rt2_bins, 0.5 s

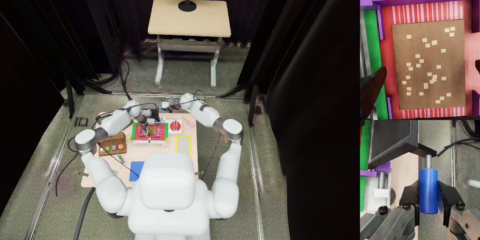R 693 92 176, 36 53 -76, 90 2 44, 20. L 559 189 70, 0 -21 -98, -100 -2 0, 95. Camera -104 -27 1366, 51 0 -86, 3 -100 2

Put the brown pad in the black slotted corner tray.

0 128 128 128 128 128 128 236 128 128 128 128 128 127 83
